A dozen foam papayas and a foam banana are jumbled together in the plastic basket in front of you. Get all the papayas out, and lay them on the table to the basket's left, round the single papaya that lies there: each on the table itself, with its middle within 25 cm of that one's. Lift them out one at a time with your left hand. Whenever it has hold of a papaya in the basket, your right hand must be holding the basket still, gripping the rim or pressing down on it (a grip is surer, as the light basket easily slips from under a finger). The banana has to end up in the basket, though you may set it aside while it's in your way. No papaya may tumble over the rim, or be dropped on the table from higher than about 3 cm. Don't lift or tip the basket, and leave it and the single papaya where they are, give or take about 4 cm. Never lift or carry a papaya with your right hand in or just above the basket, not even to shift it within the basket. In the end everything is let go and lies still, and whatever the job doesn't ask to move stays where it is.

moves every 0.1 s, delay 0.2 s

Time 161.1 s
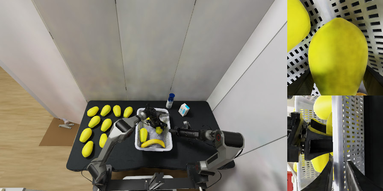C550 R552723352422551536555584499014 L535732364539591490582460460063

L442451504498501503490
L440456502498501503490
L450466499
L460474497499501502490
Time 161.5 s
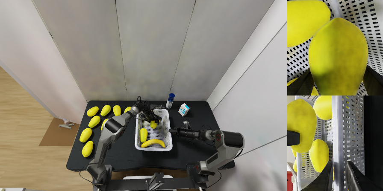C550 R552723352422551536555584499014 L520715367540591490583460461063

L475485496
L485493495
L491497495
L492498495
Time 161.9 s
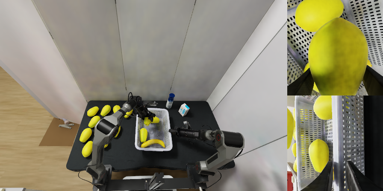C550 R552723352422551536555584499014 L512708368540591491583460461063

L492497495
L492497495
L493498496
L496498498
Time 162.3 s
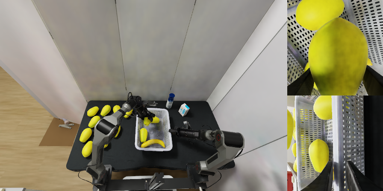C550 R552723352422551536555584499014 L511708367539592489583460461063

L498499499
hold
hold
hold
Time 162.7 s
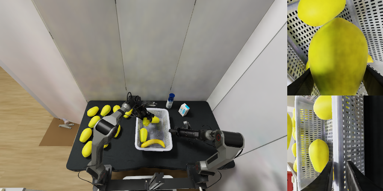C550 R552723352422551536555584499014 L510708366538592489583461460063

hold
L489500503502502501490
L478501505505504502490
L466501508507506504490
L459501511509507504490
L458500512510507505490
L458502512510507505490
